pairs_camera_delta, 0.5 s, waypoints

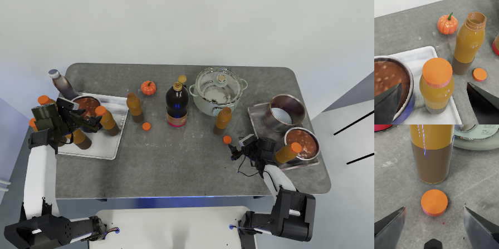R 227 84 967, -46 -32 83, 84 -46 28, 62. L -373 -39 799, 26 -35 90, 93 36 -13, 71. Camera 949, 5 -45 -89

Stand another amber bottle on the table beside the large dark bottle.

R: position x=+0 y=+2 z=-1 rotation rx=-0.1 ry=-0.3 rz=-0.8 | L: position x=+2 y=-2 z=-3 rotation rx=+1.0 ry=+1.1 rz=+0.9 grip=-2
